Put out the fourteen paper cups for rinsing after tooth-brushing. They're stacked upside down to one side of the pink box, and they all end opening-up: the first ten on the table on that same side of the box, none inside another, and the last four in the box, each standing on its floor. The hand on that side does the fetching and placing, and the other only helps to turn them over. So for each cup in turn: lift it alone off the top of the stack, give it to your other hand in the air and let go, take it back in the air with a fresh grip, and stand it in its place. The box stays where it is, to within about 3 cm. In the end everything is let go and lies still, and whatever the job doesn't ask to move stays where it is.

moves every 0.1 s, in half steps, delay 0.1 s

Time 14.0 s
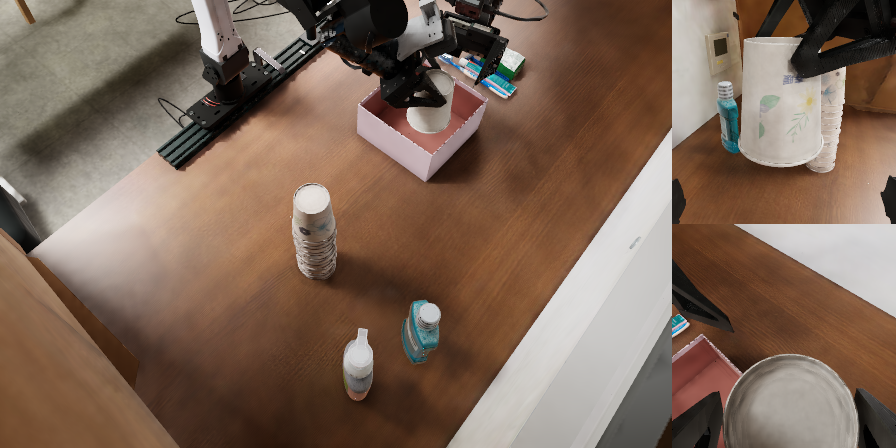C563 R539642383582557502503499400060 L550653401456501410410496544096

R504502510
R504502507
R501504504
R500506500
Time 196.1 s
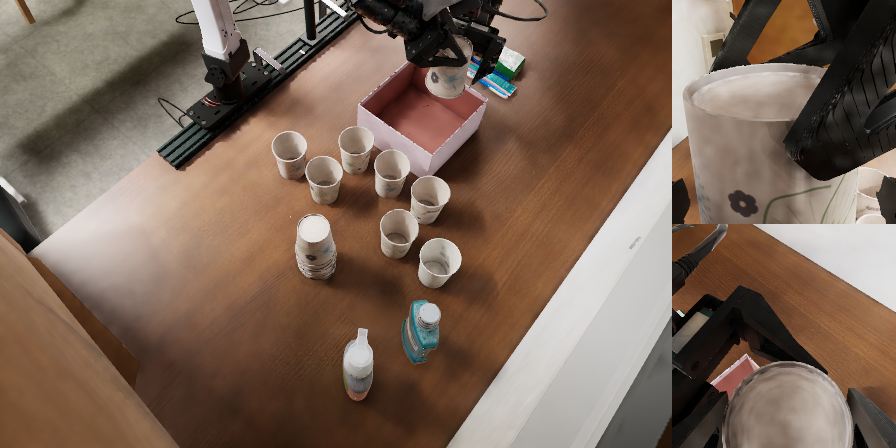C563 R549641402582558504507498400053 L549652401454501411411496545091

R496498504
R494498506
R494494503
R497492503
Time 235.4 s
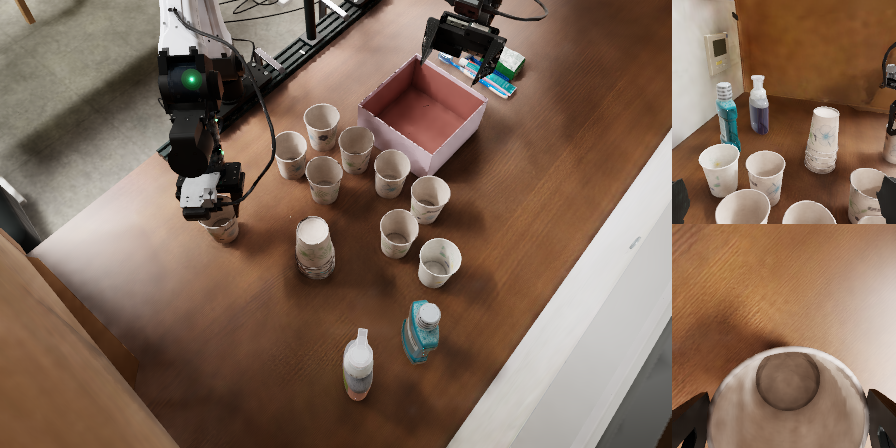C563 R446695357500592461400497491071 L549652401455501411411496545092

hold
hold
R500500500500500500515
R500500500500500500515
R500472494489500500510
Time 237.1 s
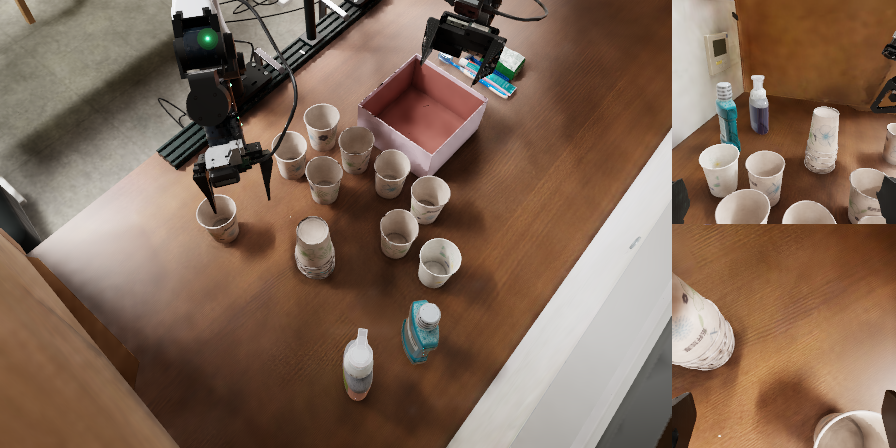C563 R464677353522572434406499466086 L549652401455501411411496545092

R579472502479464490500
R566476503483470491500
R545482504489480494500
R540486504492482494500
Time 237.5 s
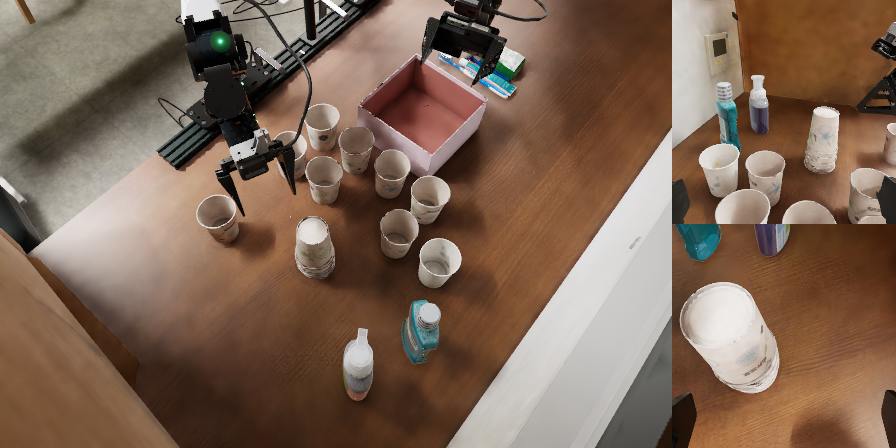C563 R473674352535564432412498453086 L549652401455501411411496545092

R538486505492484494500
R540488504492484494500
R535490505493484496500
R531492504493486496500
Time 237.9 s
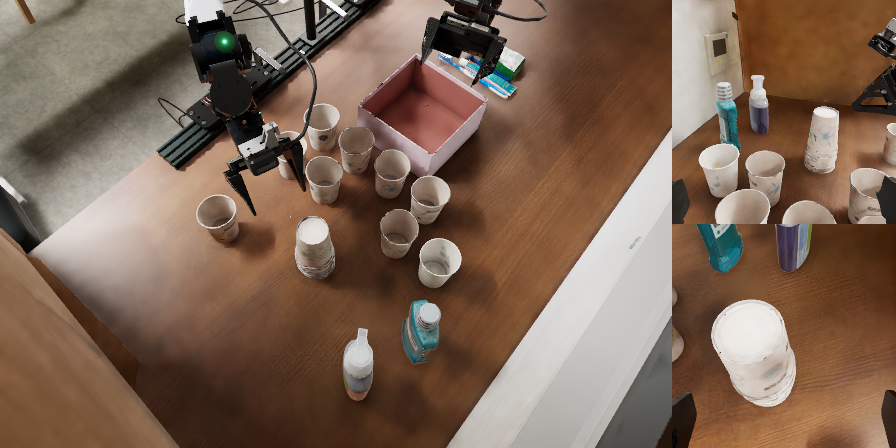C563 R477673352540561431415498448086 L549652401455501411411496545092

R531492504493486496500
R531492504494486497500
R530494505496486496500
R524494505497490497500
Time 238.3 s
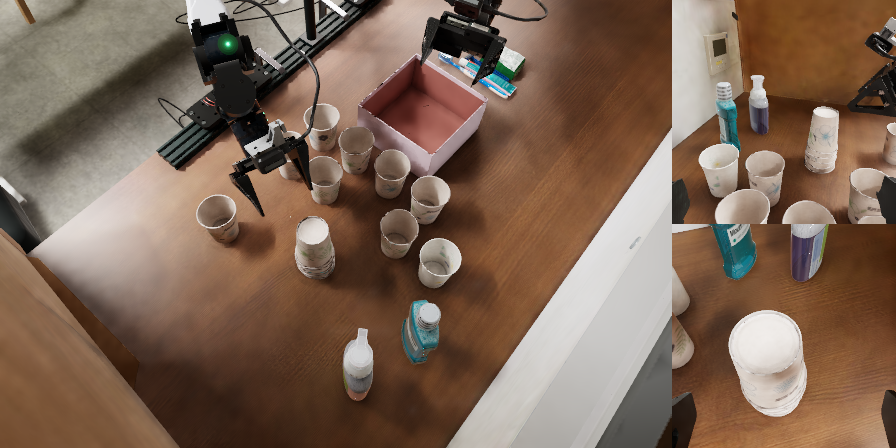C563 R480673351543558431417497445086 L549652401455501411411496545092

R518492505497492497500
R515494505497494497500
R514494503497494497500
R514494503
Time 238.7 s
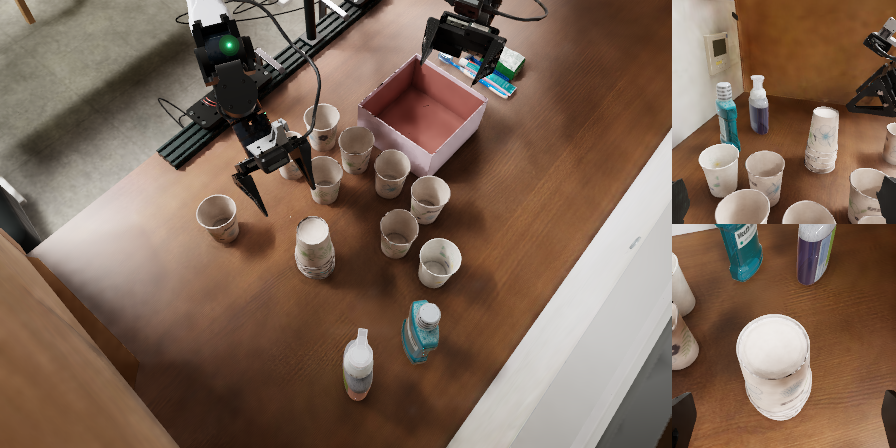C563 R481672351545558432418497443086 L549652401455501411411496545092

R513494505
R510496502
R507496502
R504498502
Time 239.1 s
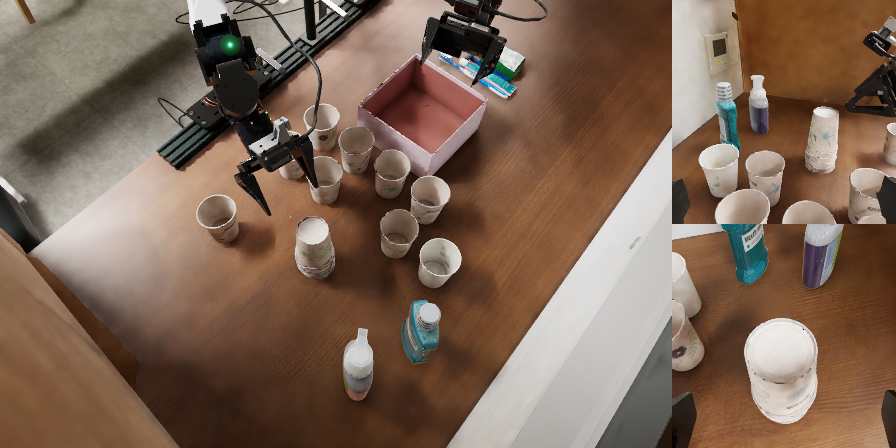C563 R482672352547557432419497441086 L549652401455501411411496545092

hold
hold
hold
R509514486500500500495
R521530472500500500495
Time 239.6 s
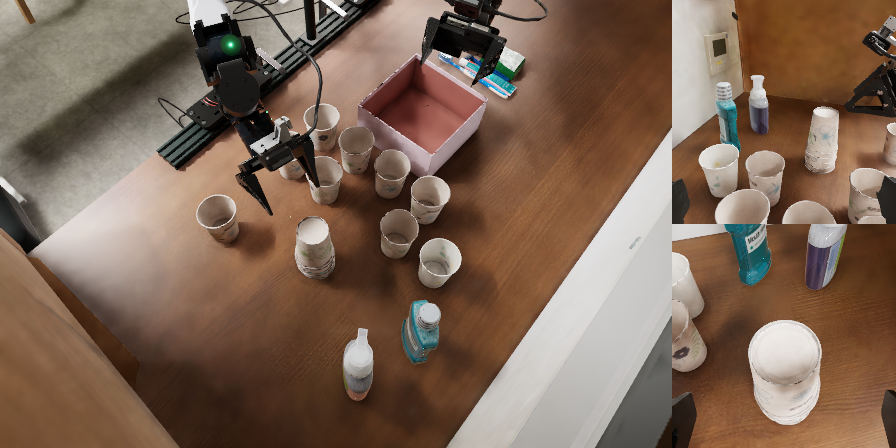C563 R483672351548555432419497441084 L549652401455501411411496545092

R526544467
R522542471
R516528474
R508510479
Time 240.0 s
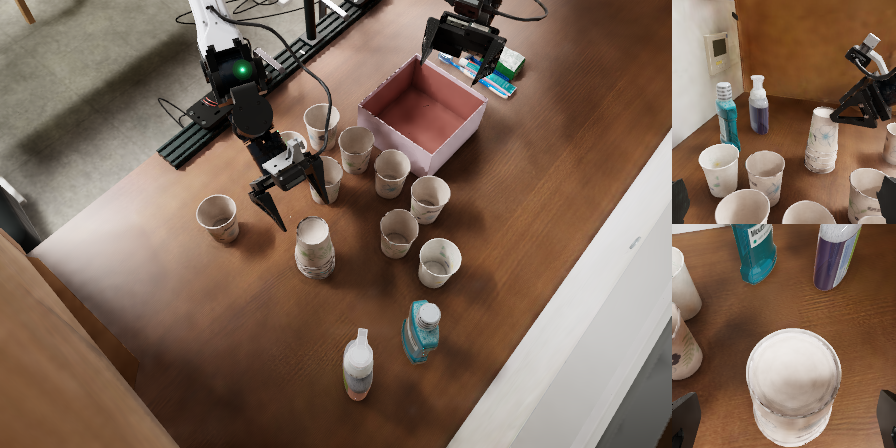C563 R488679347549557434421497439082 L549652401455501411411496545092

R506504478500506500500
R506500475499506499500
R508498473499506499500
R508492470496506498500
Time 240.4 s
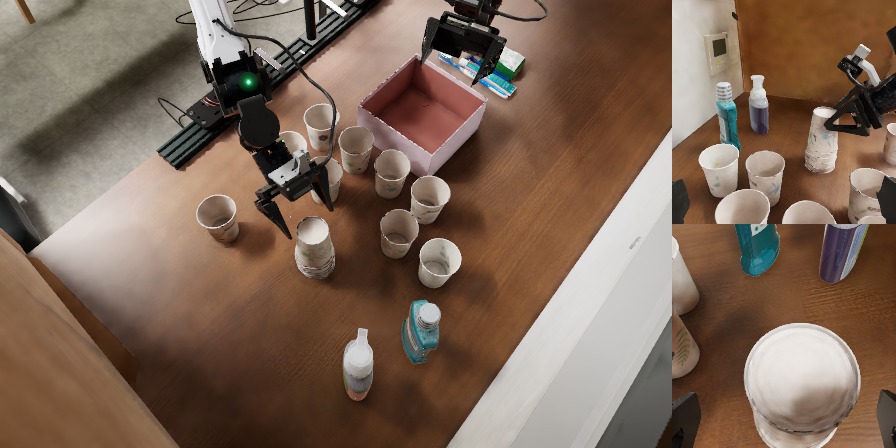C563 R489683346549559436421498438082 L549652401455501411411496545092

R509486469494506497500
R509486469494506497500
R508488470496506498500
R505484473496508498500
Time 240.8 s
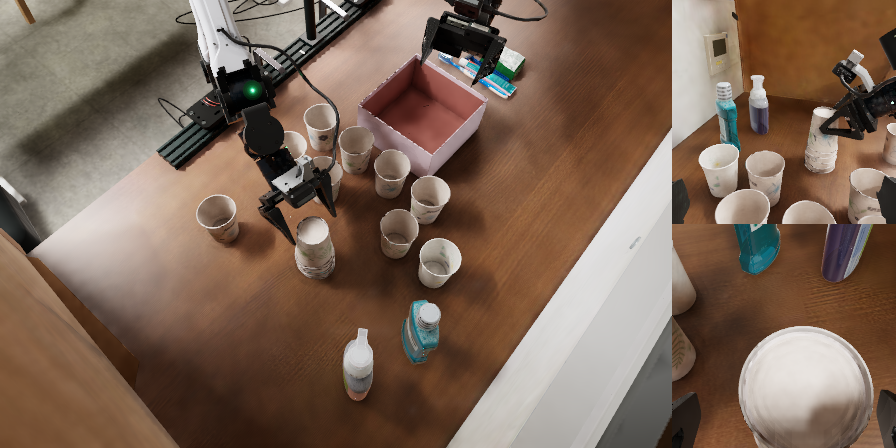C563 R491686345549559436422498438082 L549652401455501411411496545092

R503480475494508497500
R502476476494508497500
R501478477494506497500
R501478480496506498500
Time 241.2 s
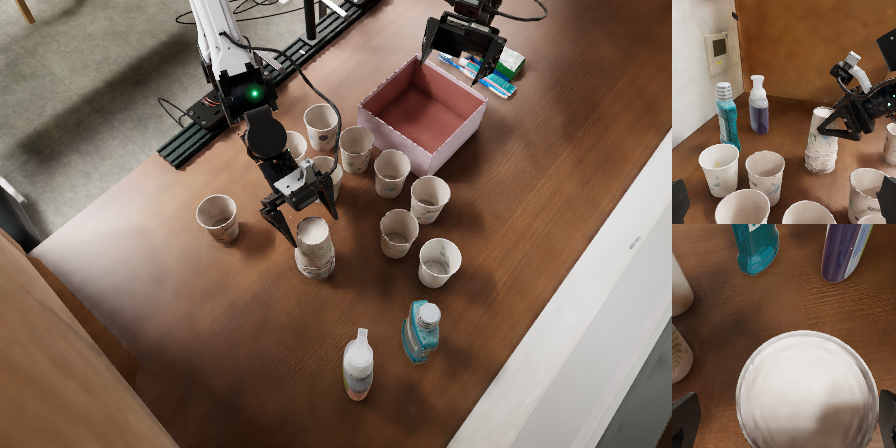C563 R491686344549559435421498438082 L549652401455501411411496545092

R501478480496506498500
R499482484497506497500
R499492493
hold
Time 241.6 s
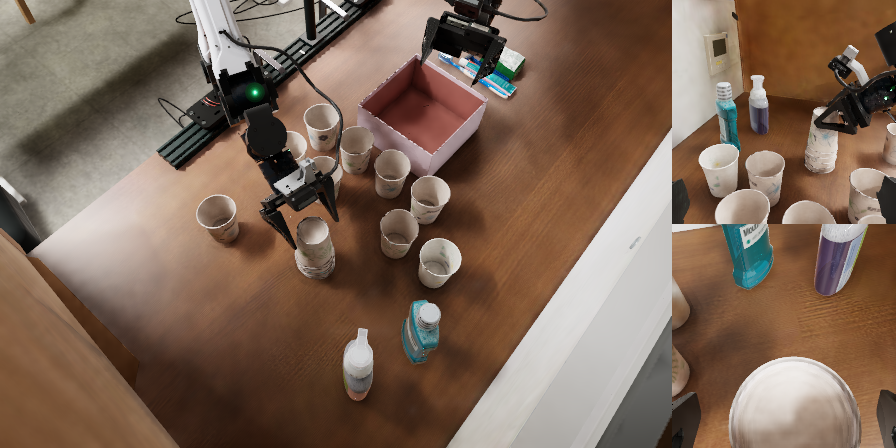C563 R491683342548557433420497440082 L549652401455501411411496545092

hold
hold
hold
R500502500500498500495
R500502500500498500495
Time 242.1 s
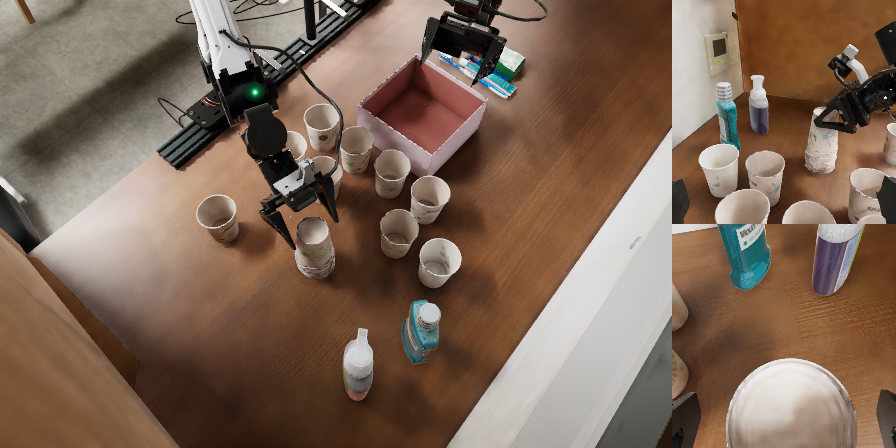C563 R491683342548557433419498441079 L549652401455501411411496545092

R500500500500498500490
R499500499499500501490
R499498499499500501490
R499500499499500501490
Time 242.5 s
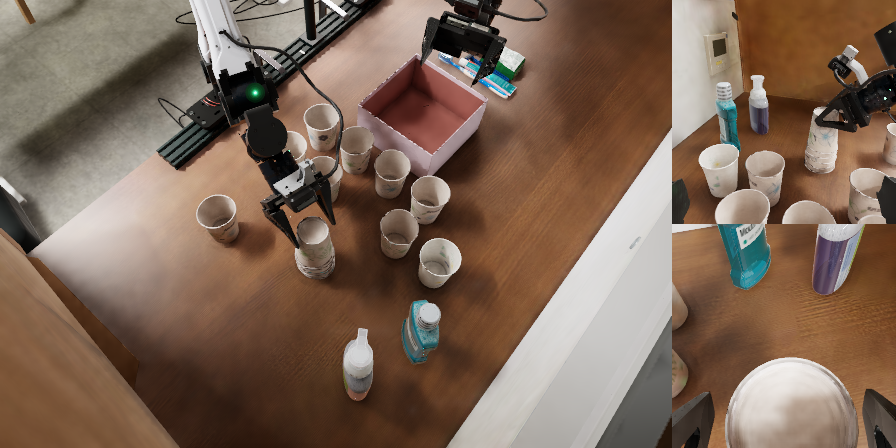C563 R491683342548557433419498441067 L549652401455501411411496545092

R499500499499500501490
R499500499499500501490
R500500500500500500490
R500500500500500500490
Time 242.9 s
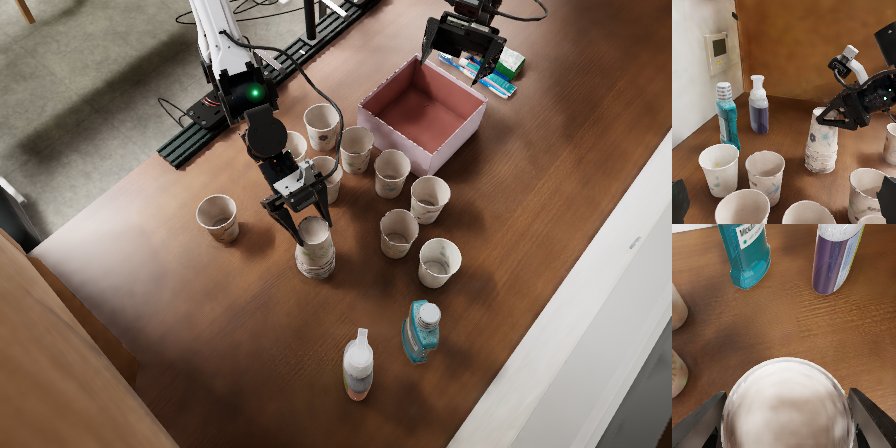C563 R491683342547557433419498441054 L549652401455501411411496545092

R500500500500500500490
R500500500500500500495
R500500500500500500495
R502488496499500499495
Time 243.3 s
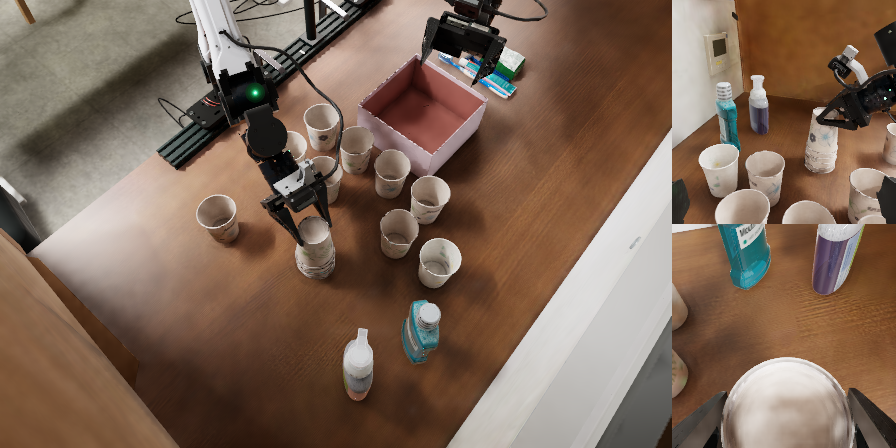C563 R491683342547557433419498441054 L549652401455501411411496545092

R504478493496500498505
R506458492
R504444493
R504418496494500497500
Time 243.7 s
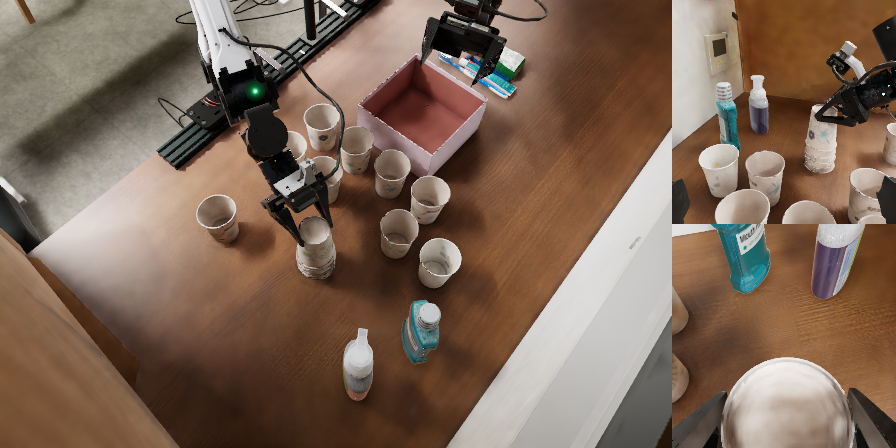C563 R491682341547558434419498441054 L549652401455501411411496545092

R504396496492500494500
R504380496489500494500
R504380499490498496500
R507382510494498497500
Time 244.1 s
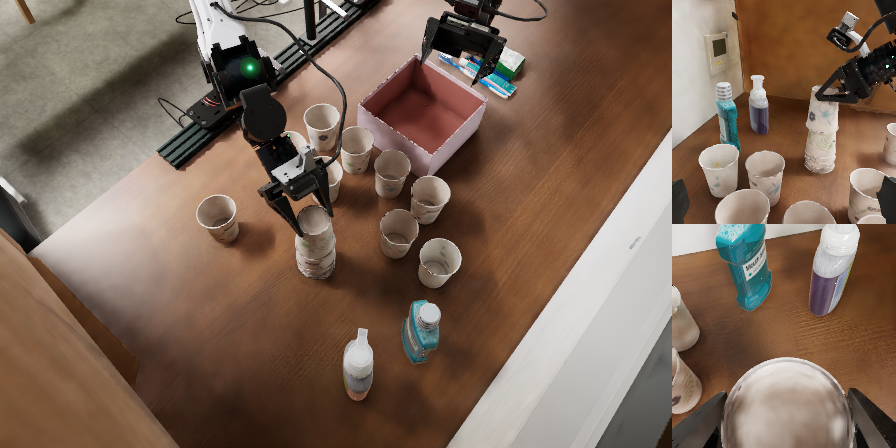C563 R492667340547558434419498441054 L549652401455501411411496545092

R512384519496496498500
R534404536494482497500
R551426551492470497500
R544456549494470497500
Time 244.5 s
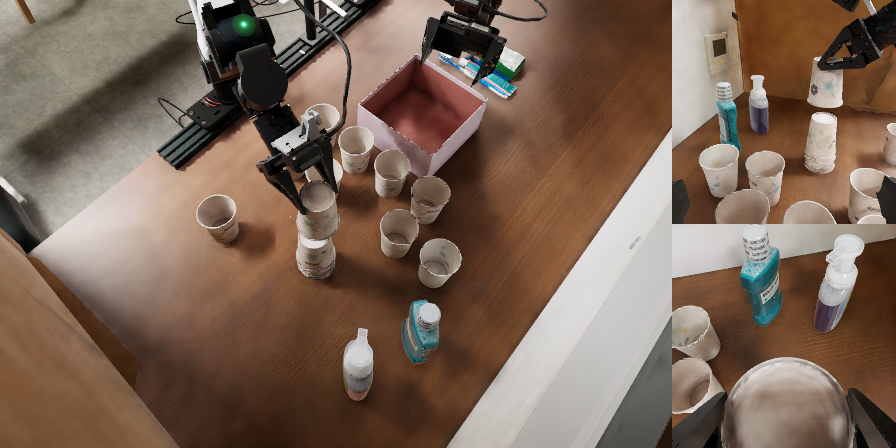C563 R495654343550559437423498436054 L549652401455501411411496545092

R551468556496466496500
R556466562494462494500
R559462565494462494500
R562458568494460494500
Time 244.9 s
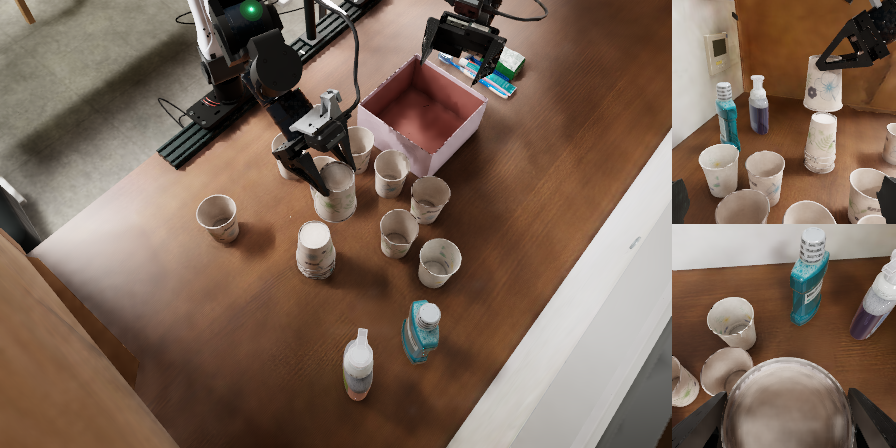C563 R503653351560560447435498424054 L549652401455501411411496545092

R565458571494458494500
R561462567496460493500
R560462569496460493500
R562464571497458494500
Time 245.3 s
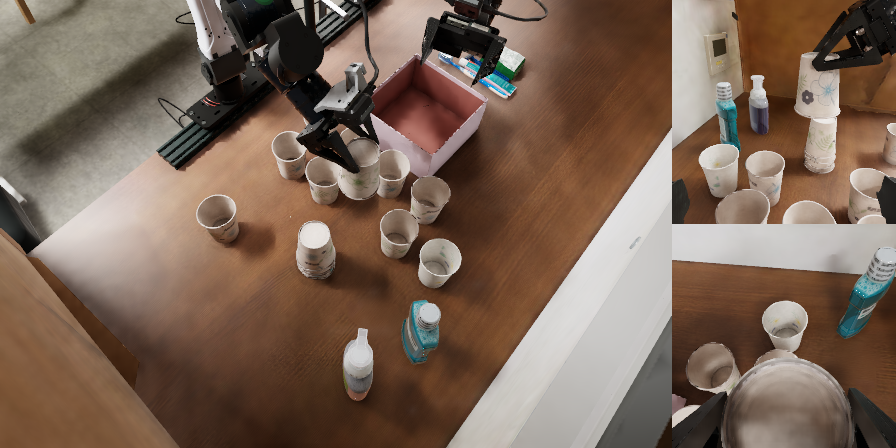C563 R513649359569559458450498414054 L549652401455501411411496545092

R558468567497460494500
R559472568497460494500
R562482571502458496500
R561486567503460497500
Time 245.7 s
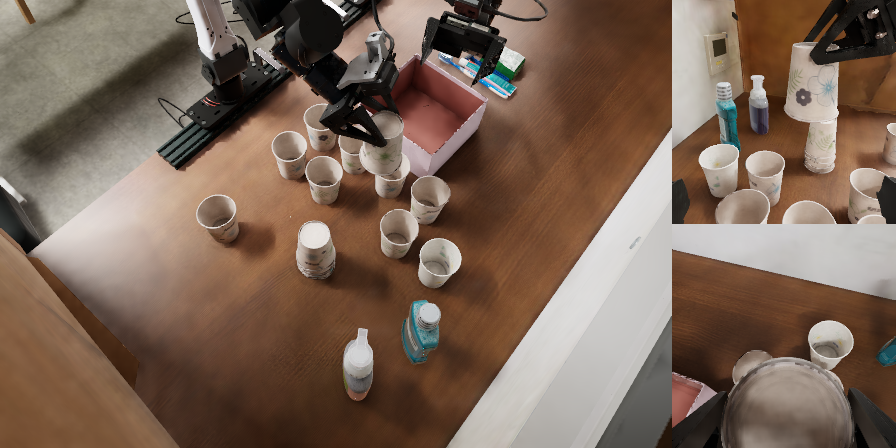C563 R522645368577558472468497405054 L549652401455501411411496545092

R561484567503460497500
R562482571500458497500
R558482567502460496500
R555484569502460496500
